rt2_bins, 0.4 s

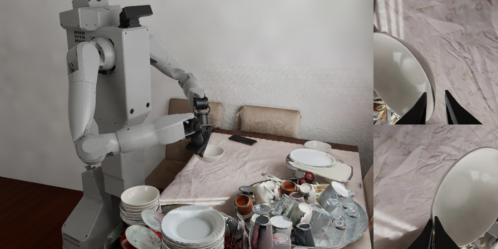R 476 19 175, -3 45 -89, 14 89 44, 2. L 419 144 172, 34 -36 -87, -61 62 -49, 22. Camera 1336 -1410 935, -52 78 -34, 84 55 0

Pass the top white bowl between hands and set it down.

0 127 128 128 128 128 128 255 129 126 126 127 128 127 255
